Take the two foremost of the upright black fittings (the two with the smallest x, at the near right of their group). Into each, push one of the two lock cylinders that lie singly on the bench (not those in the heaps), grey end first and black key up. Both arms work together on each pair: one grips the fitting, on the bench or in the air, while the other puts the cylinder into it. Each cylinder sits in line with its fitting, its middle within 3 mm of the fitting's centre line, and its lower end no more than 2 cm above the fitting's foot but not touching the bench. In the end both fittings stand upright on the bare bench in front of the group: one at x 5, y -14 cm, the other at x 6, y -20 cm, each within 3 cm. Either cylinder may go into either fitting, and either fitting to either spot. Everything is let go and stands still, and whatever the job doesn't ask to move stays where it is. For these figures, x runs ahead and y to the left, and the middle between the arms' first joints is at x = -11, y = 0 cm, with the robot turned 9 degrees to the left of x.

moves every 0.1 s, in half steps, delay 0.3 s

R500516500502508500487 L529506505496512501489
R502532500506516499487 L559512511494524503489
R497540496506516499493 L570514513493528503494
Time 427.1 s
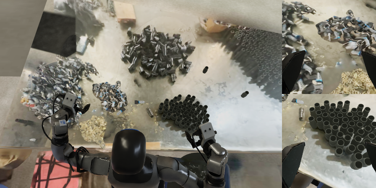C565 R558708303469560574593502537082e567703239 L423712340529560575593500464082e412706277

R497546494504516499486e474534468 L576522512491530506489
R497546494504518497486e466530460 L578526512489532506490
R493538497506514499492 L571526509491528506494
R492534499509512496486 L569528510489528508489
R495542497507516497487 L575530510489532508490e514482530
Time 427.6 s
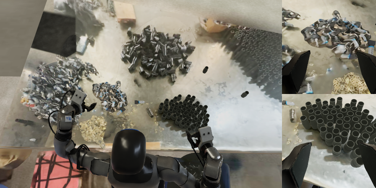C565 R559714303477556580597502526063e564710238 L433713343538562569587501451067e413705281

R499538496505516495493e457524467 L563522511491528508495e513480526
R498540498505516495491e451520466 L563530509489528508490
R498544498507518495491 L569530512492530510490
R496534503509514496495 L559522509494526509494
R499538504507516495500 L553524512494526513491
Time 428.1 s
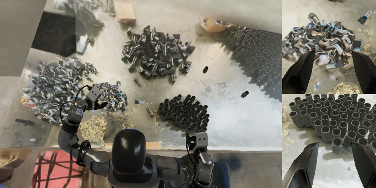C565 R559723302489552585599502512043e555719231 L449718345548568554574502432053e416703288

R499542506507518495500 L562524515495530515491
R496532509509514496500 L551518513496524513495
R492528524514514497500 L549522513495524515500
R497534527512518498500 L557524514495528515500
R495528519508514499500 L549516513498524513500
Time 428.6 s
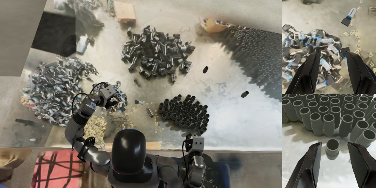C565 R561734301505548587600500494035e543718222 L465724347554576537554502416036e423701298

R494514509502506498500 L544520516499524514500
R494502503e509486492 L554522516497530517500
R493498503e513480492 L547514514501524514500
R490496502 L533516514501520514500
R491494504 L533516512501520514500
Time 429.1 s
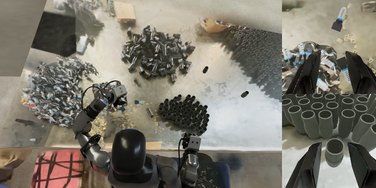C565 R561740304515543589599500484035e539723223 L477730349552582521537501407036e432700305

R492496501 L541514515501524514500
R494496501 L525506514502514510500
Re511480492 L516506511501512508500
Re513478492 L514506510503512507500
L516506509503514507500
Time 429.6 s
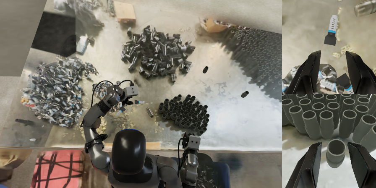C565 R561739305514543589599500484035e540721222 L486736350547588510520500402036e443699310

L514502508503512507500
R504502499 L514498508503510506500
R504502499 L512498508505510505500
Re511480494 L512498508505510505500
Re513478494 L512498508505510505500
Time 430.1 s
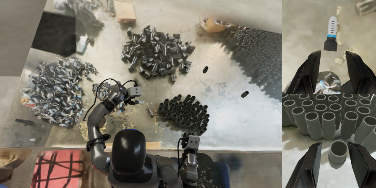C565 R560739305514543589599500485035e542718221 L489739351543590505513499401036e447699312

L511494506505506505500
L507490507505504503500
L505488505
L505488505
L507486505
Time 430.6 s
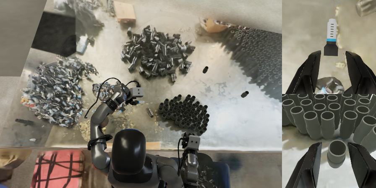C565 R560739305514543589599500485035e543716221 L490742351541591502507499400036e451700312

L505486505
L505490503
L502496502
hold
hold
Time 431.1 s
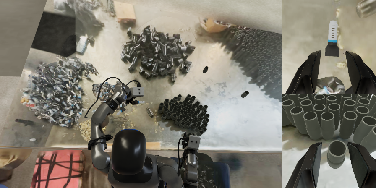C565 R560739305514543589599500485035e543716221 L491741352540592503506500400036e452699312

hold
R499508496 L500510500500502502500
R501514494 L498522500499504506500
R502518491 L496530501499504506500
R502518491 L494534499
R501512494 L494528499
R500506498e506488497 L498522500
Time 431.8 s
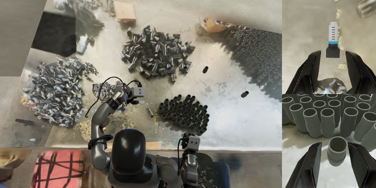C565 R560740304514543589599501484035e543716220 L491741352539592503504501400036e452699312

Re512484498 L498514500
L498512498
L498508498
L498508498
R500500500500500500475 L498506498498498500474
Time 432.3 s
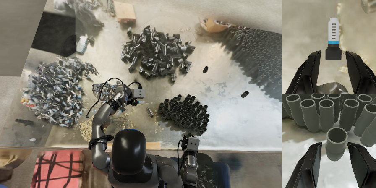C565 R560743303514543589599499485035e542714219 L491746352538593502503501400036e453701312

R500500500500500500475 L498506498500498500474
R500500500500500500486 L498506498500498500486
R500500500500498500490 L498506498498500500489
R500500500500500500490 L498506498498498500489
R500500500500500500490 L498504498498500500489
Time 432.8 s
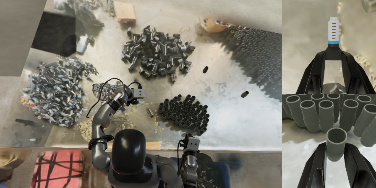C565 R560743303514543589599499484020e542714219 L491746352537593503503501400021e453702312

R500492498 L501486496502504502490
R499484494 L501466494507510503490
R496470491 L506452489515524505490
R494458489502498498490 L512442490523534506490
R492460491502488500490e510450488 L517444485530540507490
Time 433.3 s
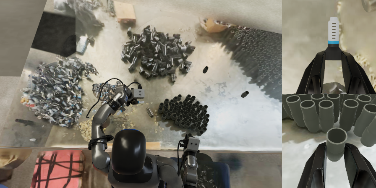C565 R560743303514543589599500484020e542714219 L491746352537593503504501400021e453702312

R491468494502478500490e517450493 L521446482530542507490
R493472497502472502490 L523448480532542506490
R497476496502474502490 L525450479534542506490
R497478496502474502490 L525452479536540506490
R495478497502474502490 L526452477535540504490
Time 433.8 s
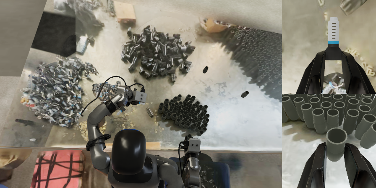C565 R558736300506545589600500493020e544705217 L492737348533594509479516404021e448696312

R495480497500474502490 L526452477535540504490
R493480497500474500490 L526454477535540504490
R493482497500474500490 L526456477537538501490
R491484498500474500490 L526458475537538501490
R489486498500474502490e521480512 L528458474537538501490
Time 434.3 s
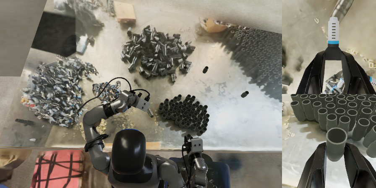C565 R555732300485544588599503515020e547700218 L497729343533592520452535419021e444692310

R489488498500474502490e521482512 L530456474539538501490
R488490500500474502490 L528460474539536501490
R488490502500474502490 L528462474538534499490
R489492504500474502490 L528462474540534499490
R489492504500476502490 L528462474540534499490
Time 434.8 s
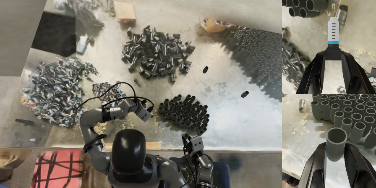C565 R551730299465545582593505537020e552696220 L502723336538587532432550446021e442689309

R489494504502476500490 L527464473540536499490
R489496504502474500490 L527466473540534497490
R489498504500474500490 L527466473540534497490
R489502504498474500490 L528466474540534497490
R489502504500474502490 L528468474540534497490
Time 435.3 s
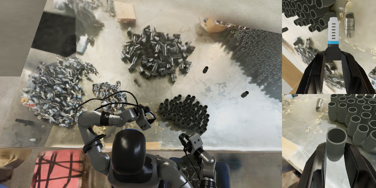C565 R547729299447544573583508555020e557696224 L507717330548577542422560480021e441687308

R489502504500474502490 L528470474542532494490
R489502504500476502490 L527470473542532494490
R489502504498474500490 L527470473542532494490
R487502505500474500490 L528472474542532494490
R489502504500474500490 L528474474542532494490
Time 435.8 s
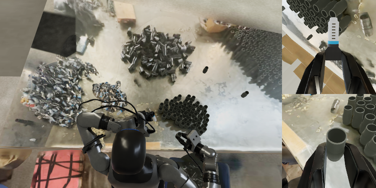C565 R542729300432543559568510572020e562697230 L513713323561563547423562516021e440686307

R489502504500476502490 L527476473541532492490
R489502504498474502490 L529476470541532492490
R487500505498474502490 L529476470541532492490
R487500505500474500490 L529478470541532492490
R487498505500474502490 L529480472541532492490e507516507
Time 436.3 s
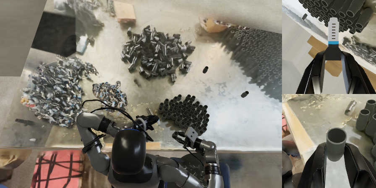C565 R538730300421543544553512584020e566697236 L517709317573549547432557547021e440685307

R487496505500474502490 L531482470541532492490e510518508
R486494503500474502490 L529482472541530490490
R486490503499476504490 L530478474543530488490
R493490503501484504490 L528488476541530490490
R499494504 L529490478537528491490
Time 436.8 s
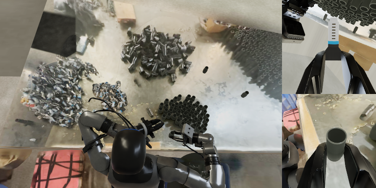C565 R533730300412542523531514594020e570697245 L524706310587531538452541577021e442688309

R503496506 L520492486527518493490
R503494507 L517496491519512494490
R503492507 L515500493515508495490
R503492507 L515500493513508495490
R503494507 L515500495511508496490
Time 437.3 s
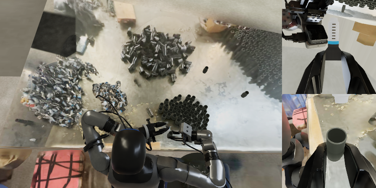C565 R532730299410541514522516596020e571697249 L529705305595518526470524592021e444689310

R501494506 L513498495511506496490
R501496504 L513500495511506496490
L511498496509506496490
L508496499507502497490
Re500488502 L504496501
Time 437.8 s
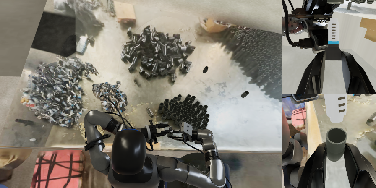C565 R532729300410540515522514597020e571697250 L532706303597514521477517596021e447691311

Re500488502 L502496502
L503494504
L502494502
L502494502
L500492502
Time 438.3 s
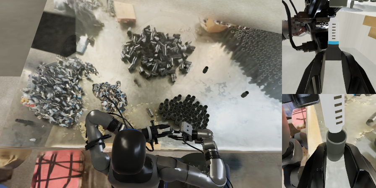C565 R532729300410541514522514597020e571696250 L533707302597512519479514597021e448692311

L500494502
hold
hold
hold
hold
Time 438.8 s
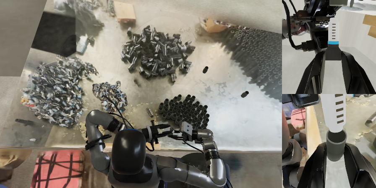C565 R532729301410540515522514597020e571696250 L533706302597512519479514597022e448692311

L496508503
L493514505501500496490
L493518503
L496516501
L499512496
L499514496
L499514494
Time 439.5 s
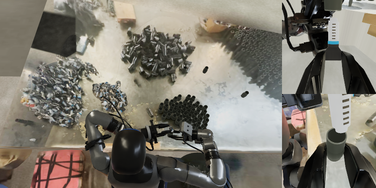C565 R532729301410540515522514597020e571696250 L533708303597510520479513597022e447695311

L497514494
L497512494497502505490
L497512494496502509490
Re500488502 L503514495493502520490
Re500488502 L507516497491504528490
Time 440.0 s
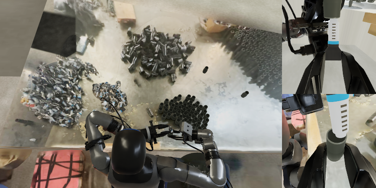C565 R532729301410540515522514597020e571696250 L532710303598509520479513597022e447697311

L510516498491504528490
L506516499491502518490
L502518498492502512490
L499516496496502509490
L499516494495502507490
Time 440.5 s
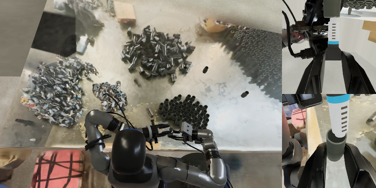C565 R532729300410541514522515596020e571694250 L533710303596519518479512597022e448691311

L497516494497500507490
L497516496497500507490
L497516496497500507490
L499514496497500507490
L500512498
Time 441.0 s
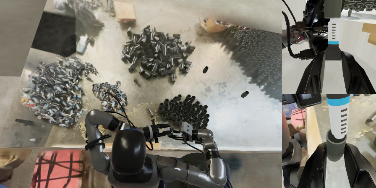C565 R532729301410541515522514596020e571694251 L534710303596522518479513597022e448690311

L498512498
L498510498
L500496502
L500496502
L500496502
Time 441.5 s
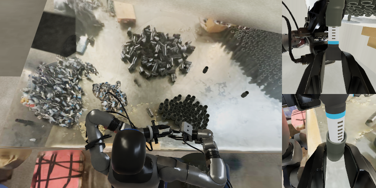C565 R532729301410540515522514597020e571694251 L533712303595525517479514597021e449690311

L500496502
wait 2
L506506501496502513490
L513516502493504528490
L512526500492504532490
L508532499491504526490
L504526497494502513490
L502518500
L502508502
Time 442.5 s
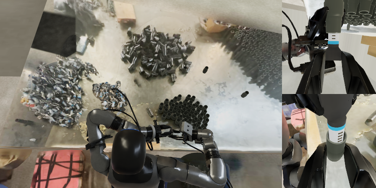C565 R532729301410541515522514596020e571694251 L535715303592537515479513597021e451685310

L502504502
L502502500502500498519
L502502500502500498519
L504494499502502498513
L508484499501502494500
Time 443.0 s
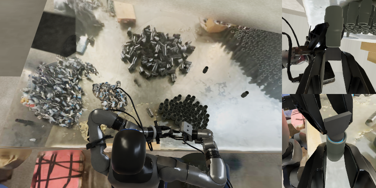C565 R532729301410541515522514597020e571694251 L535719302589543513479514597022e453686311

L506486499501502494500
L506486501
L504488501
R498514488502506498490 L485482505
R496526480507510497490 L466474504
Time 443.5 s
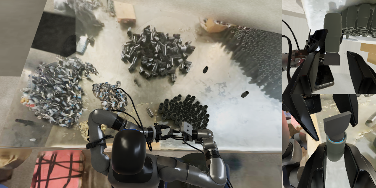C565 R532729301410540515522514597020e571694250 L534721302589544513478514597039e452686311

R494540477515512491490 L441480511498498509500
R492546481520512488490 L429492511491496518500
R492548479518514488490 L430502515486494521500
R493540483511508492490 L430512515482492526500
R494532489507502495490 L426520520481490530500
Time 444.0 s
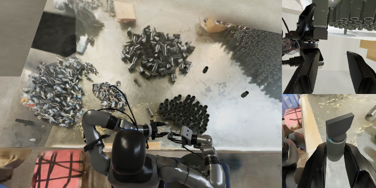C565 R532733298412541524530509595020e569697245 L528715305589543516477513596039e445683308

R495526493 L433520521483490530500
R497522494 L431526525481488530500
R497516494 L435528524481488530500
R499512496 L438526526483488528500
R499508496 L458520514485492519500
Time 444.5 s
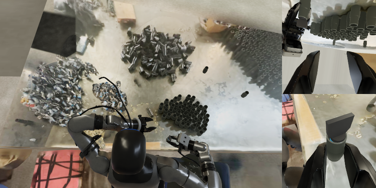C565 R532741296415542533536501593020e567702240 L513716311578560518467515593039e434677300

R499506496500500498528 L466516512487492517500
R497504496500500498528 L470516512488492514500
R497504496500498498519 L470514514490490514500e496506501
R497504496 L473514509490492512500e496508501
R497504496 L477510508492494510500
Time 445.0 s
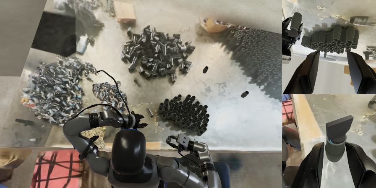C565 R532742296415542533536500593036e567703240 L503719315567573518459515590039e431675297

R497502496 L481508508493494507500
L483506505493494507500
L483508505493496507500
L483508505493496507500
L487508505495496505500
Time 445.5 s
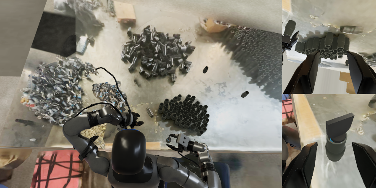C565 R532743296416543533536500593047e567703240 L499721317560578518455515588039e431676297

L491506504496496503500
L494504501
L496504501
L496504501
L496504501
